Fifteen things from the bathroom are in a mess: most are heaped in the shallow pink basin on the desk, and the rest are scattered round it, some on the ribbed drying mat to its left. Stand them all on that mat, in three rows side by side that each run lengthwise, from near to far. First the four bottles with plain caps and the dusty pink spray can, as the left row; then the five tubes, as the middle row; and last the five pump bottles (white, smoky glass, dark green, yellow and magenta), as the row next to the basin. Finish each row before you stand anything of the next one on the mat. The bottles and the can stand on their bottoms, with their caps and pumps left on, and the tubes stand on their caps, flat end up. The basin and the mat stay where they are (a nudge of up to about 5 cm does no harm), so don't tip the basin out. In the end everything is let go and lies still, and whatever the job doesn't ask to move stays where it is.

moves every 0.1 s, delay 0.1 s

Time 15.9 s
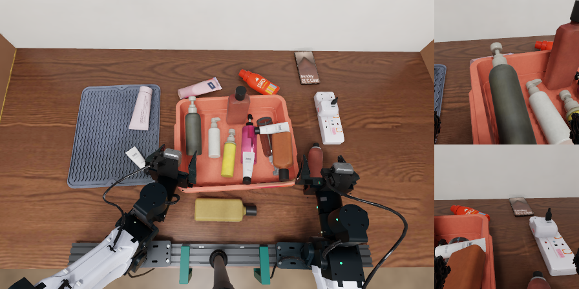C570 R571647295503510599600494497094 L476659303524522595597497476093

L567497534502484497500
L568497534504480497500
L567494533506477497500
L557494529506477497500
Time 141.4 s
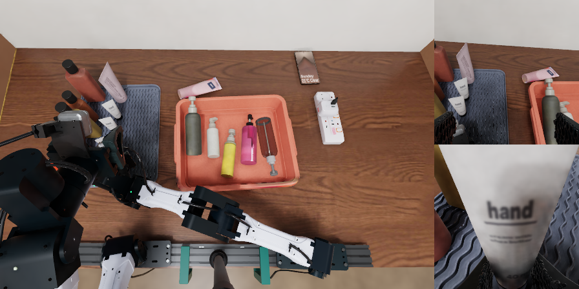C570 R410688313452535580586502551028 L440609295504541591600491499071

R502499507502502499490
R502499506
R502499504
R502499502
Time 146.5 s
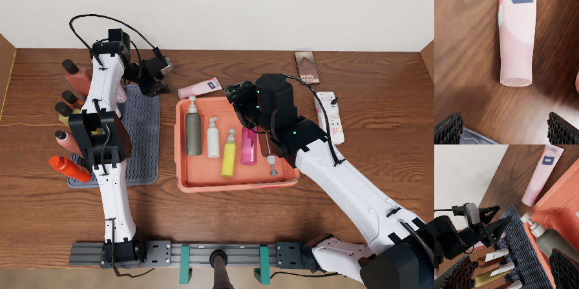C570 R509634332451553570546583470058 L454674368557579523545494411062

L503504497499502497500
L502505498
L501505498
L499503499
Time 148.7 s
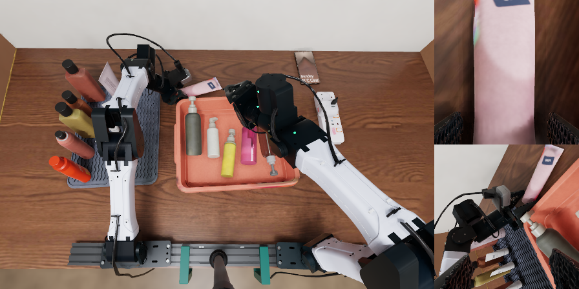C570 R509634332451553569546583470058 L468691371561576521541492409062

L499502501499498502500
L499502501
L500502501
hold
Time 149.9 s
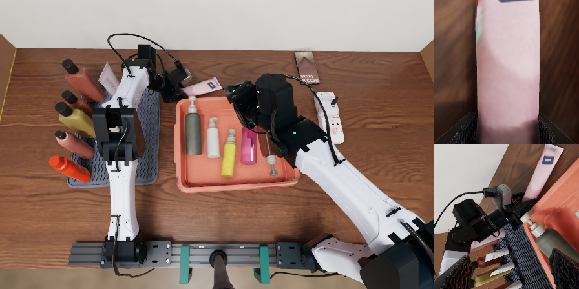C570 R509634332451553569546583470058 L468692371559578521543492410042

L500487500
L500474500
L498449501501499499490
L497428504503498498490
L496414501505495492490
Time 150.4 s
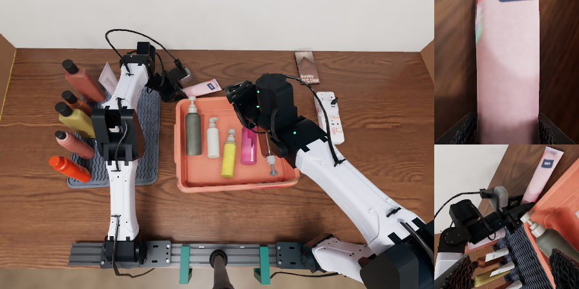C570 R509634332451553569546583470058 L467687368558580516543486411042

L493412495505491487490
L499413471500490480490
L503404455499489474490
L517407442499492471490
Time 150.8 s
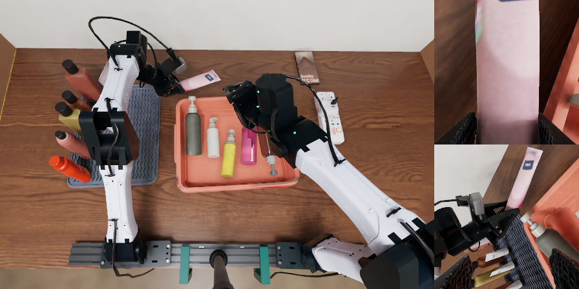C570 R509634332451553569546583470058 L466671363563575518549479416042

L528418432498496470490
L535441427496500470490
L538459427495502470490
L535465436495504474490
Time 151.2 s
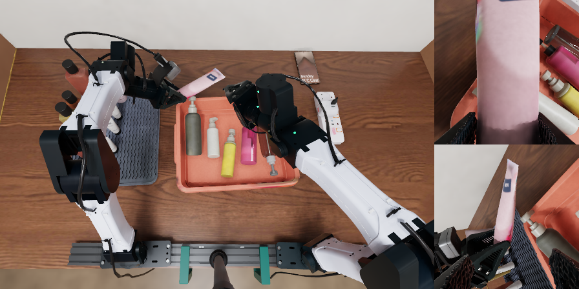C570 R509634332451553569546583470058 L472656343578559521549465420042

L532464445495505477490
L521463468500504483490
L512465483502503487490
L506469491504502491490
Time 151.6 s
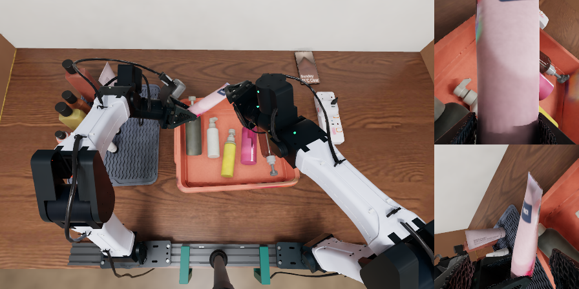C570 R509634332451553569546583470058 L481654329587547515540451423042

L504473493504502493490
L504474494505502494490
L504474494506502494490
L503477495505502495490
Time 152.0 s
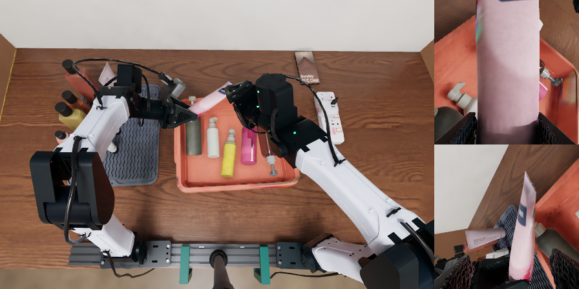C570 R509634332451553569546583470058 L481651328588544515538450422042

L502485496503501496490
L501494499
hold
L499502501
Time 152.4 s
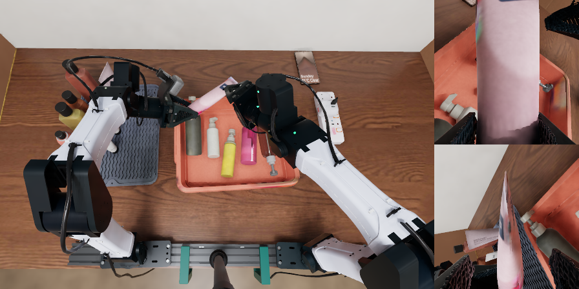C570 R509634332451553569546583470058 L482646327590540516535451420042

L499502501
L499502501
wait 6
R496505509499499499500
R492510519498498498500
R487516525498498498500
R485524524497498498500
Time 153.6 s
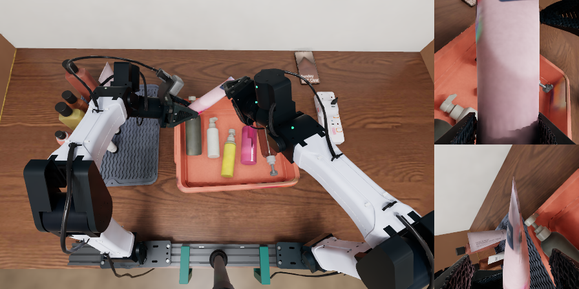C570 R507634335451553570546583469058 L482646327590540516535451420042

R486521519
R487515516
R489509512
R490507509
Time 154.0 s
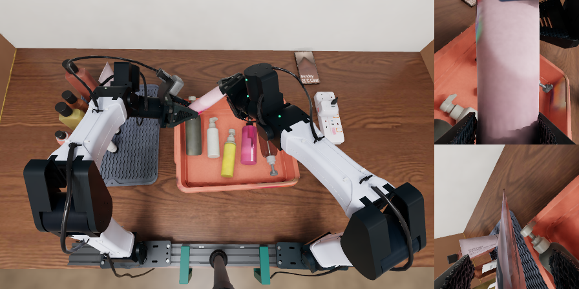C570 R504640341452555568547582467058 L482646327590540516535451420042

R492506505
R493505503
R493505502
R493505502
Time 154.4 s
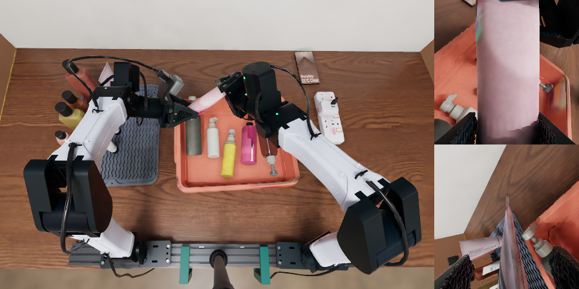C570 R504641343452555568547582467058 L482646327590540516535451420042

R494505502
R494505502
R495504501
R497502500
hold
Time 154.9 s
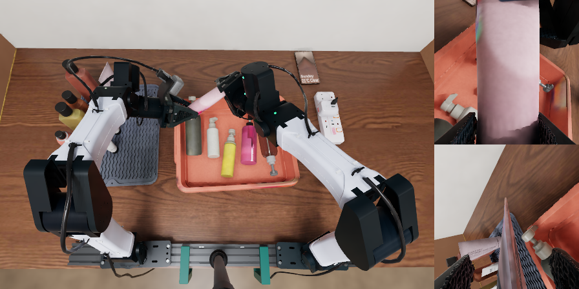C570 R503642343452555568547582467058 L482646327590540516535451420042

hold
hold
hold
R499500500501500500460
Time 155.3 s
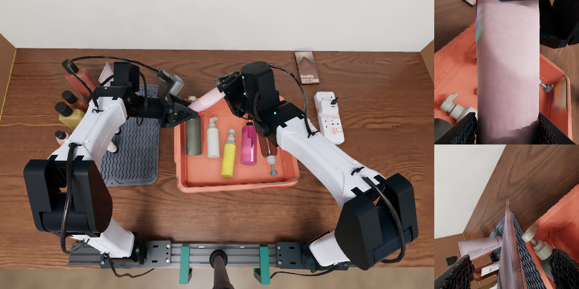C570 R503642344452555568548582468058 L482646327590540516535451420042

R499500500501500500460
R500502499500500499465
R500502498499500499482
R500501498500500500487
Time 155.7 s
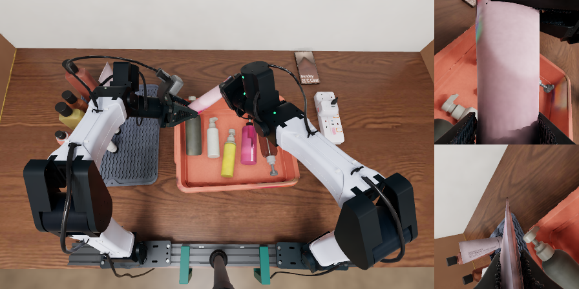C570 R503642344451554568548582469014 L482646327590540516536452420042

R499501498500500500487
R500501498499500500487
R500501498
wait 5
L500501499500500500528
L500501500500500500528
L500500500500500500523
R502498502
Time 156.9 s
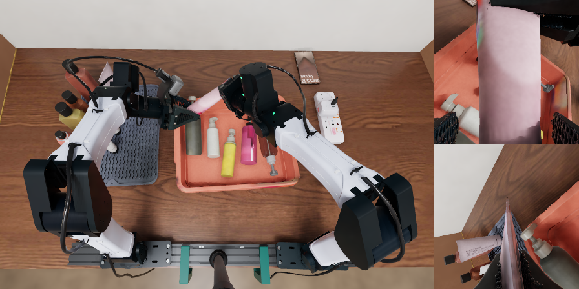C570 R502642343451556567549581468014 L482646327590540516535451420068

R502498502
R502498502
R502498502 L489496498
R502498502 L479491497
R502498501 L466483498503501501500
R501498501 L457473504510501501500
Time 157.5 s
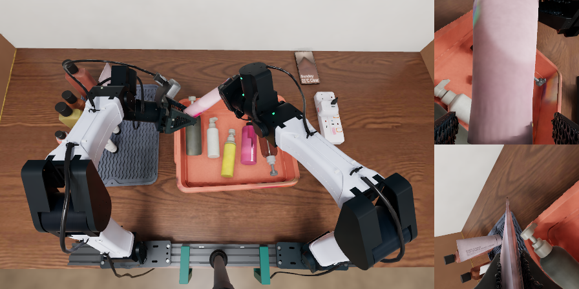C570 R502642343451556567549581468014 L479646323590541512536444426068

R488500495505496497490 L452465498516493507500
R476501489509491495490 L450460489519486514500
R457508477514483489490 L446448477514474521500
R443514467518477484490 L442441472509465525500
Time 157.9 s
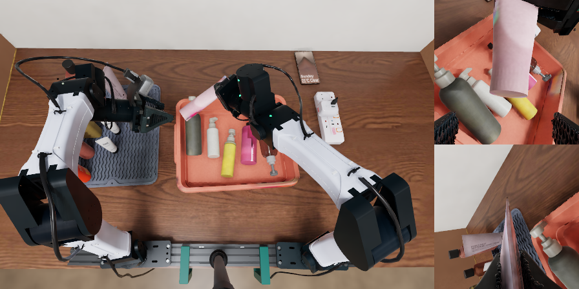C570 R497641342447551568550583477014 L463637321585546526548453426068

R435516463523475481490 L439444475503457523500
R433520464526475479490 L436452479498451520500
R434527465527477478490 L434456483499447514500
R435530466528478477490 L433451484503445511500
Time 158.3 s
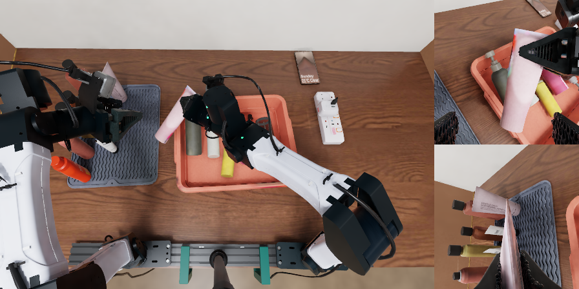C570 R473640329433539563560579515014 L446617311555558559582473449068

R435529466530480478490 L435447482509445507500
R433524468531481480490 L438446481513447505500
R431516470533483483490 L447455482513454501500
R428506472535485486490 L454464484512461499500
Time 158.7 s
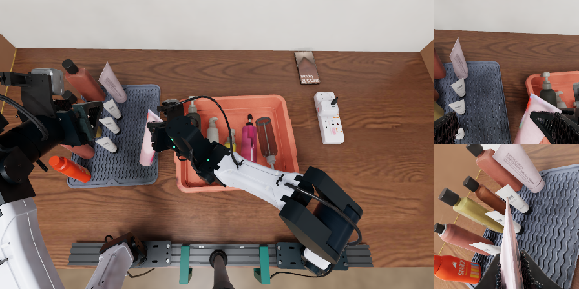C570 R450649315423535554563558552014 L429602305514553583599484494068

R427502472536487488490 L468479489507473498500
R427504472536488488490 L479490493502483499500
R433507474535490488490 L485496496500489500500
R438509476534492489490 L488496497501492501500
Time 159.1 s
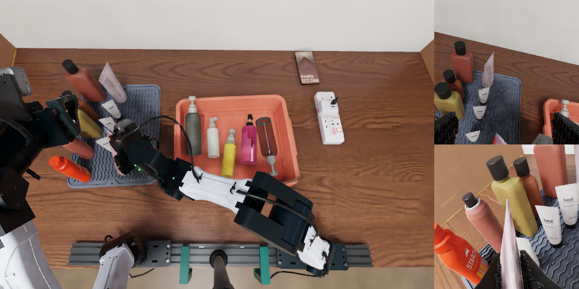C570 R425651303416524548554530579014 L422596302495547588597482515068

R456514485527496492490 L490496498501494501500
R471519492520499494490 L491496498501495501500
R486524501512502495490 L493496498501496502500
R493526506508503497490 L496495499501497502500
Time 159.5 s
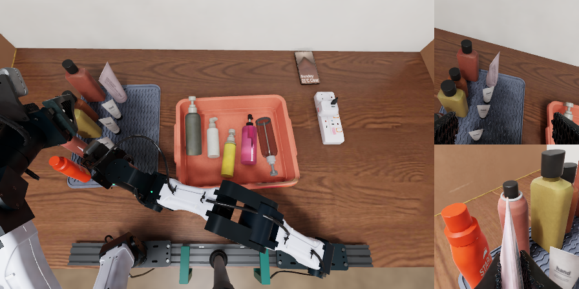C570 R411657295413518546547507588014 L420596302492548588596482519068

R496520505505503499490 L498495499
R497515504503502499490 L500496499
R497508503502502499490 L501495500
R497504503502502500490 L502496499
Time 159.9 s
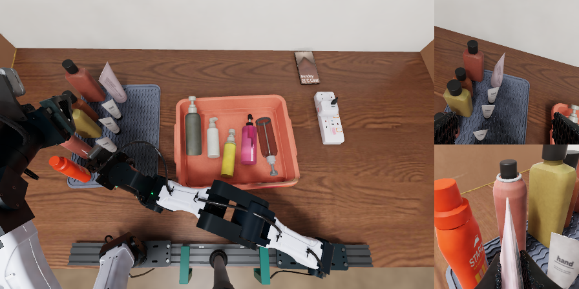C570 R410663296414518547548503588014 L419596302489548587596483522068

R497503503 L502496499
R497503503 L502496500
R497504503 L502497500
R497504503 L501498500
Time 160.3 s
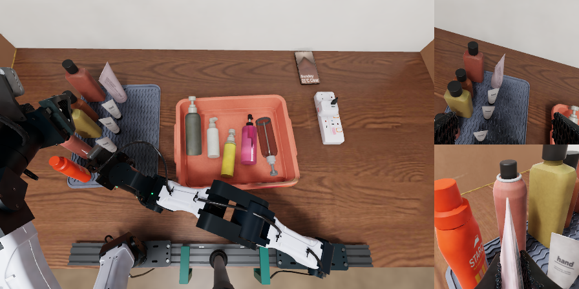C570 R410663296414517547548503588014 L419595301488547587596483522068

R498503502
R499502501
hold
hold
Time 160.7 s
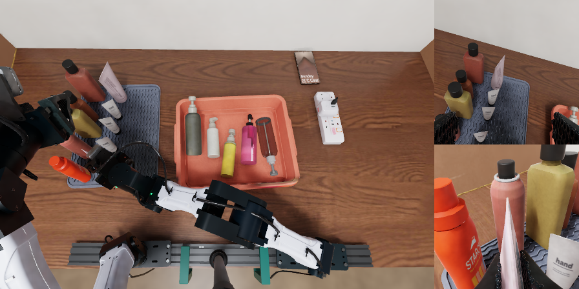C570 R410664297414517549550502587014 L419595301488547588596483522068

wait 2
R500503500
R500504500
R500505500
R500506499
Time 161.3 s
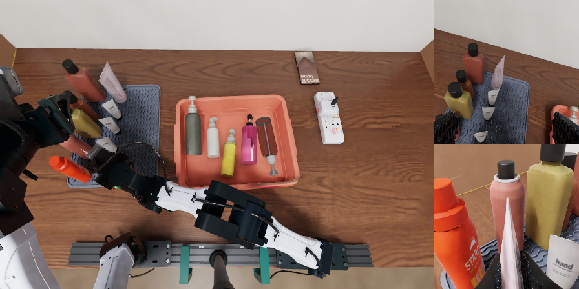C570 R409664297414516549550501587014 L419595301488547588596483522068

R500506499
R500506499
R500506499
R501506499
R501506499
R501506499
R501506499
R501506499
R501505499
R501506499
R501505499
R501505499
R501505499
R500503500
R500501500
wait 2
R500501500500500499540
R500501500500500499540
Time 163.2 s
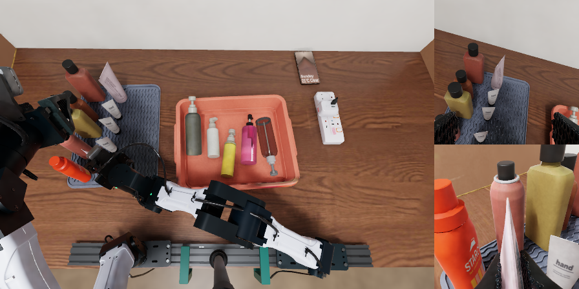C570 R409664297414515549550501587020 L419595301488547588596483522068

R500500500500500499532
R500495500500500500507
R500492500
R500491500
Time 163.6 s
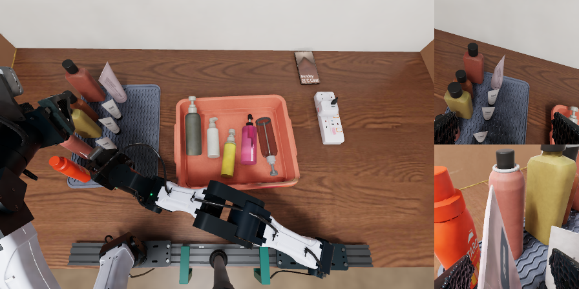C570 R410666297415518549550501587058 L419595301488547588596483522068

R500491500
R500491500
R511489494
R522487488
R538482479 L510511503495501496516
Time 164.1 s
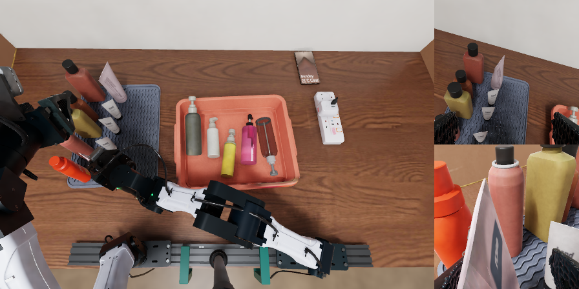C570 R411668296415519549550501587058 L419595301488547588596483522068

R545471473501499503500 L520521507490502493516
R558465473502499504500 L535536512481502491507
R567467477502500504500 L541546515475499491500
R575473483501500502500 L544554518472496496500
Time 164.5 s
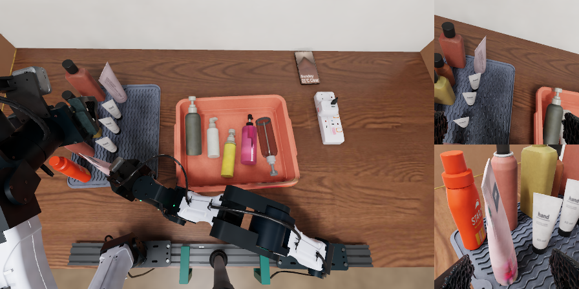C570 R428664288414519548549501587058 L431602304501559581596478514084

R578478488 L542557519472493501500
R579479494500501500500 L541556519475491508500
R581479501500503499500 L540553520478490513500
R581478504500504498500 L540553521482489519500
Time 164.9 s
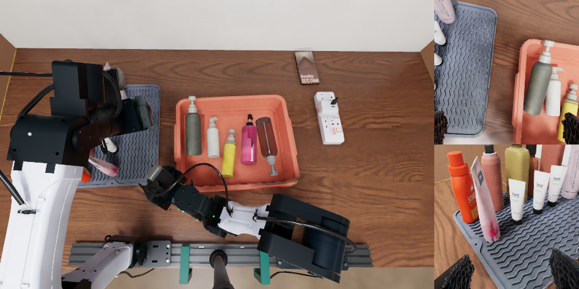C570 R455659283415521549550501587058 L452623311507583555597482515084

R580480505500504498500 L540553523486489523500
R580482506499506498500 L540552523491488527500
R579484505499507497500 L540551524495488529500
R579483505499509498500 L538548525500488531500
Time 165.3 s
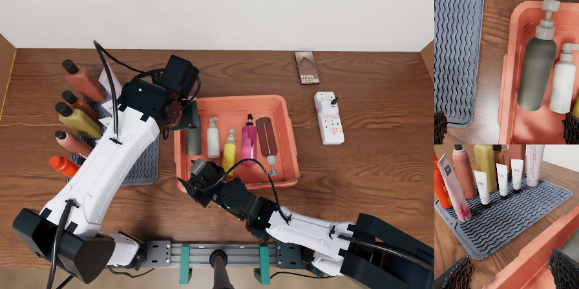C570 R483654286421527555557500582058 L472643318487593536598507517084

R578482506499511499500 L538546527505489532500
R577483506499514499500 L529535525509491529500
R576484506498516499500 L522526523511493525500
R576485507498519500500 L507509517511494516500
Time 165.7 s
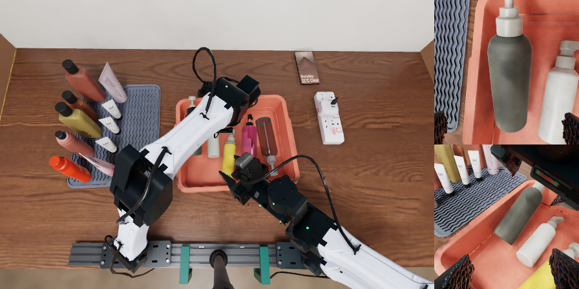C570 R511648290433533567571500571058 L488661324459586530591536519084

R575485508498522500500 L498498514511495510500
R574482508498524501500 L492493508508496506500
R573475509499527501500 L492493507507498505500
R570468510501528502500 L492497504504498506500
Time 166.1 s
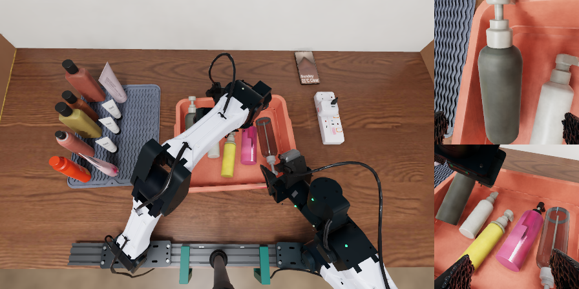C570 R540648292458542581589502545058 L491662327452581533588541524084

R569468509501528502500 L492497504504499506500
R557475507500523502500 L494499503503499504500
R545479506501518502500 L496500503502500503500
R522486504501508502500 L498502501
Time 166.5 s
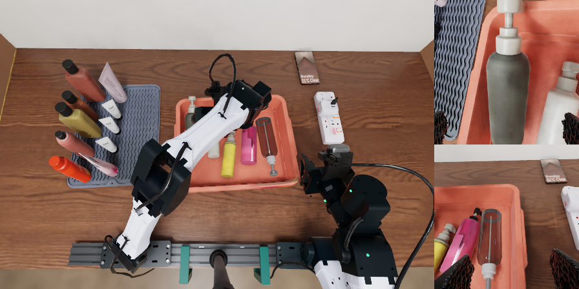C570 R563640295487542590599504512058 L489661328449578535586544527084

R508491502 L498503499
R500493501 L499504499
R500492501 L499504498
R500492501 L499504498
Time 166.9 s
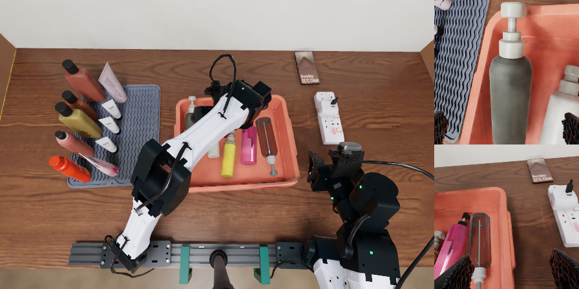C570 R567639296491543590600506507058 L489661329448577536585544527084

R500492501 L499504498
R500493501 L500503498
R500496500 L500502499
hold
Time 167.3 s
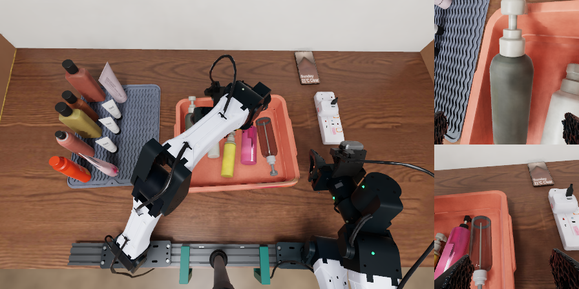C570 R567638296491542590600506508058 L488661328448577536585545527084

hold
hold
L495510504
L490520509
L485525511
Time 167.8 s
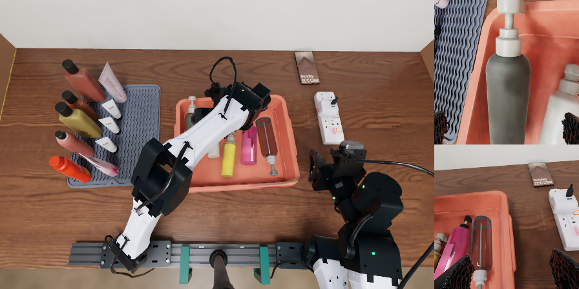C570 R567637296491542590600505508058 L489664329448577536585544527084

L479524513
L477523513
L478522512
L481517510
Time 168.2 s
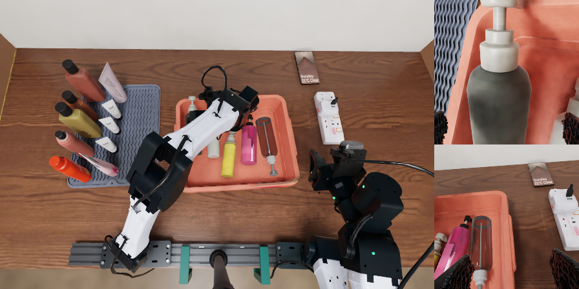C570 R567637296491542590600506508058 L483674333448578536585544528084

L484513509
L489508507
L491505506
L494503504
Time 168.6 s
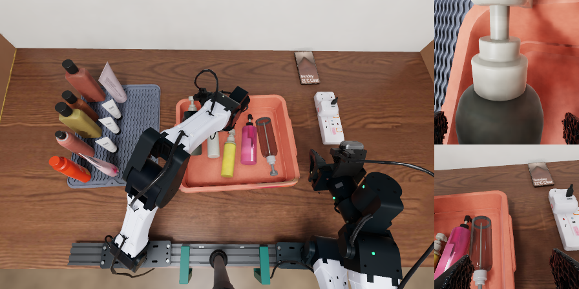C570 R567637296491542590600506508058 L479679335448578536585544528084

L495502503
L496500502
L496500502
L497500503
